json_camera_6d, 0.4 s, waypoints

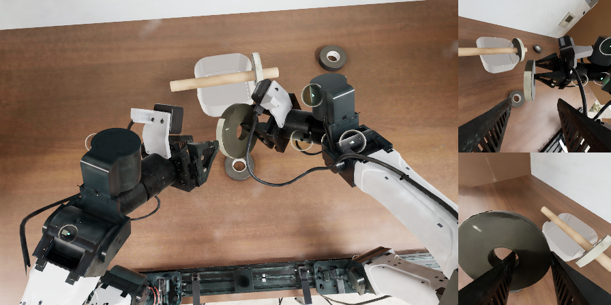R 45 -73 658, -78 -21 59, 45 -84 31, 45. L -50 -15 553, 60 -43 67, 79 17 -59, 60. Camera 791, -1 -31 -95
{"right": {"position": [0.045, -0.073, 0.658], "rotation": [-0.429, -0.505, -0.749, 0.450, -0.838, 0.307], "gripper": 0.045}, "left": {"position": [-0.050, -0.015, 0.553], "rotation": [-0.142, -0.885, -0.443, 0.786, 0.171, -0.594], "gripper": 0.060}}

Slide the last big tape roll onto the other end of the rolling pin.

{"right": {"position": [0.036, -0.086, 0.618], "rotation": [-0.360, -0.449, -0.818, 0.427, -0.859, 0.284], "gripper": 0.000}, "left": {"position": [-0.050, -0.015, 0.553], "rotation": [-0.142, -0.885, -0.443, 0.786, 0.171, -0.594], "gripper": 0.060}}
